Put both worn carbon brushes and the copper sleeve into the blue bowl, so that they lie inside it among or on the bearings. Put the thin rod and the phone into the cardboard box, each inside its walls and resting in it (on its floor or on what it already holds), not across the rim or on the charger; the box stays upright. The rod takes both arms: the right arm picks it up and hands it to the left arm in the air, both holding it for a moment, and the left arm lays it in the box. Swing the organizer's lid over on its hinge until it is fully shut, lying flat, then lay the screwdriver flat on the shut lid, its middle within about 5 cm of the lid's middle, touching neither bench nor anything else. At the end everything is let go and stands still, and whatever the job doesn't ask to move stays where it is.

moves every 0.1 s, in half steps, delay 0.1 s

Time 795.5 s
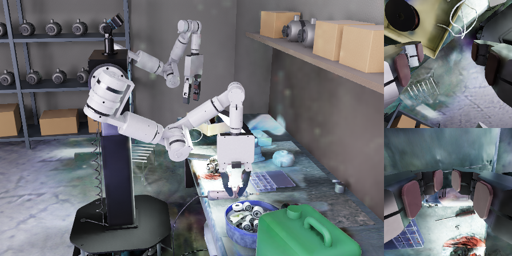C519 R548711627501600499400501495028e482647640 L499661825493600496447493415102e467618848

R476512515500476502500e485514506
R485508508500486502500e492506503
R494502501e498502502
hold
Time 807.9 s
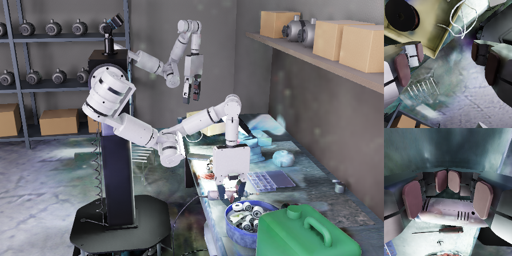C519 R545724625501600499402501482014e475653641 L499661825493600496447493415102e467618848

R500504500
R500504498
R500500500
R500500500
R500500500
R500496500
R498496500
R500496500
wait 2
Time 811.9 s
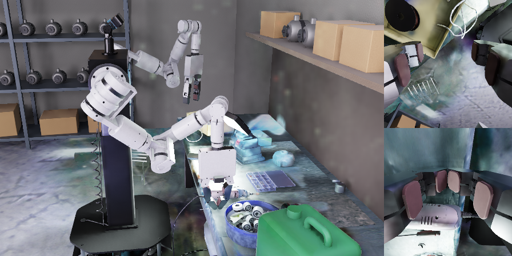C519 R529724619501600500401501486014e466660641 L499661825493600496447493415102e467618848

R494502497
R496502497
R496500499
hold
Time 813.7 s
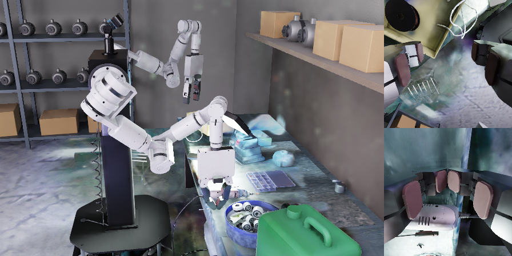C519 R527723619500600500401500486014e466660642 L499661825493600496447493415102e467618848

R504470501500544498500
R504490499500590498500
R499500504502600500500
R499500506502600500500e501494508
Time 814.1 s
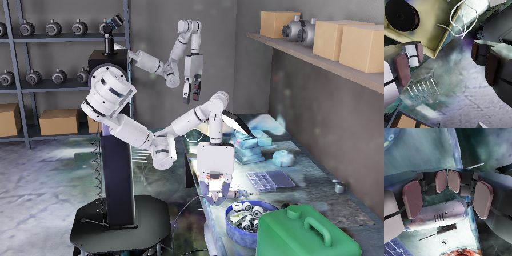C519 R528719618501600500408501539014e467656645 L499661825493600496447493415102e467618848

R499500506500600500500e500500500
R501500496498598500500
R500500500500598500500
R501500504502600498500e501492510
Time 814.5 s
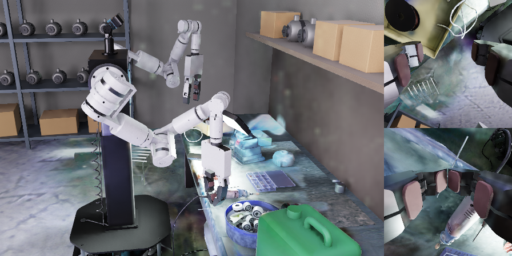C519 R528719618501600499462501593014e467655648 L499661825493600496447493415102e467618848

R501498504502554498500e501504496
R500500498500510500500
hold
hold
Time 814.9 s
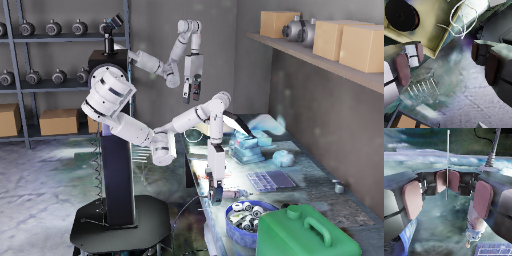C519 R528719619501600500485500599014e466656647 L499661825493600496447493415102e467618848

hold
R482502495e491514491
R445510490500504500500e468546471
R415518486e448568454
R427516487e453554461
R465508491e479524481
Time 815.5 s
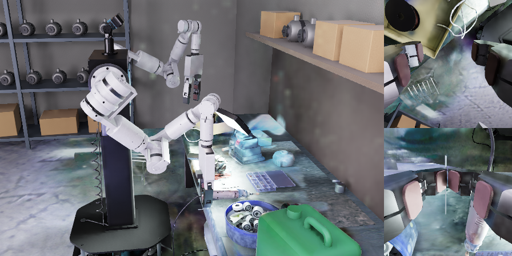C519 R514721618500600500487500599014e460663643 L499661825493600496447493415102e467618848

R492502497
hold
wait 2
R500502500500502500509
R502504500500502500509
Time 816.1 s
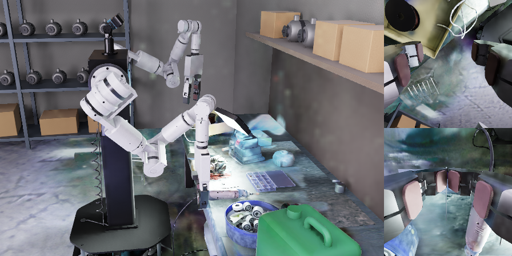C519 R513722617500600500487500599021e458665641 L499661825493600496447493415102e467618848

R500504498
R498506498
R500506500
R500506500
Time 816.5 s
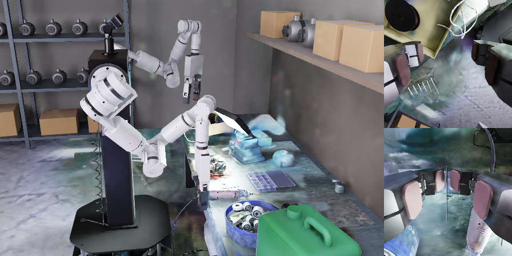C519 R513722617501600500488500599021e458665641 L499661825493600496447493415102e467618848

R500504500
hold
R500504500e501506490
R500506500e499506490
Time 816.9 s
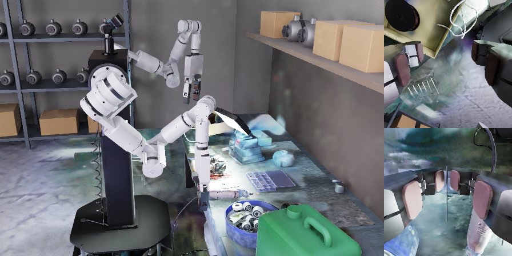C519 R514723617501600500488500599022e457666641 L499661825493600496447493415102e467618848

R499506496
R498504498
R500506500
R500504500
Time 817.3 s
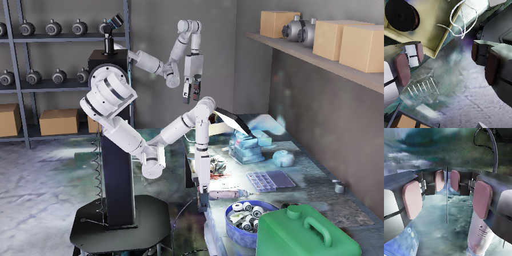C519 R513724617501600500488500599023e457667640 L499661825493600496447493415102e467618848

R498504500
R500504500
R500506500
R500506500
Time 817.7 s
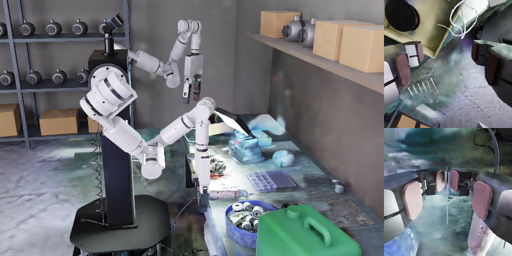C519 R513725617501600500488500599023e456667640 L499661825493600496447493415102e467618848

R498506500
R500504500
R500506502
R500506502
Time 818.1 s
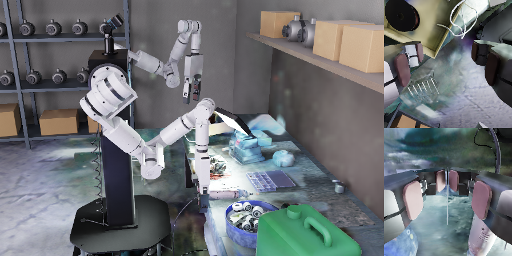C519 R514726616501600500488500599022e456667640 L499661825493600496447493415102e467618848

R498506500
R498504500
R500504500
R500506500
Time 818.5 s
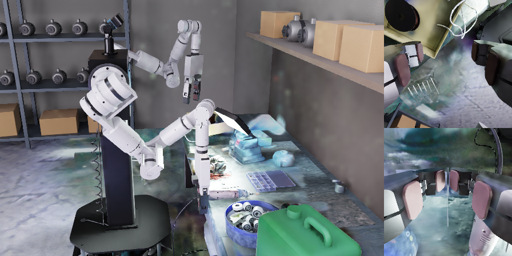C519 R514727616501600500488501599021e455668639 L499661825493600496447493415102e467618848

R500506500
R498506500
R500504500
hold
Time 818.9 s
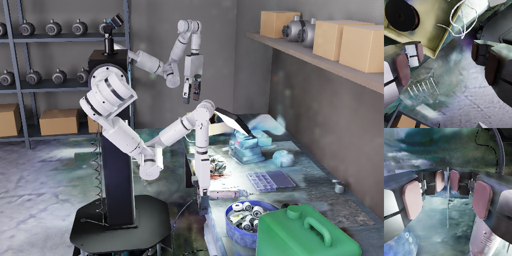C519 R514728616501600499488501599022e454668639 L499661825493600496447493415102e467618848

hold
hold
hold
hold
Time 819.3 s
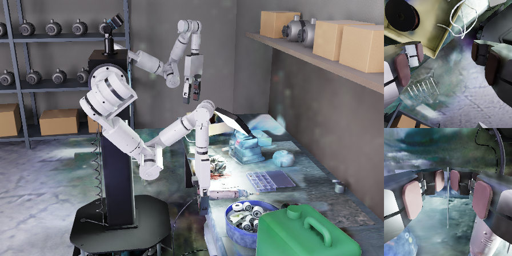C519 R514728616501600499488501599023e454668639 L499661825493600496447493415102e467618848

hold
hold
R500500500500500500493
R500500500500500500491
